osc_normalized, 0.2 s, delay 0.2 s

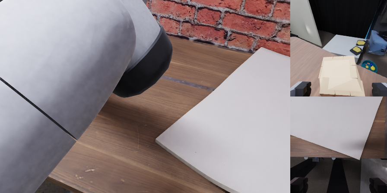R 326 -248 301, -2 -3 -100, 1 -100 3, 78. L 567 641 64, -30 59 -75, 89 45 0, 77. Camera 73 54 546, 69 30 -66, 40 -92 0

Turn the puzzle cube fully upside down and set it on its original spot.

[0.000, 0.000, 0.000, 0.000, 0.000, 0.000, -0.99, -0.012, 0.028, 0.053, -0.211, -0.103, 0.003, -1.00]
